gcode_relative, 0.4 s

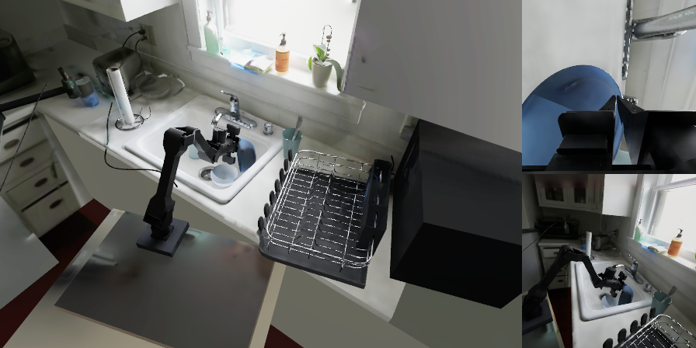R 548 -108 30, 91 -22 -35, 34 -8 94, 1. Camera -546 -543 1000, 67 20 -71, 29 -96 0

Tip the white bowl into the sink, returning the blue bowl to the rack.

G91 G1 X-3.4 Y-10.4 Z6.1 A8.4 B-1.9 C-3.4 S0.0
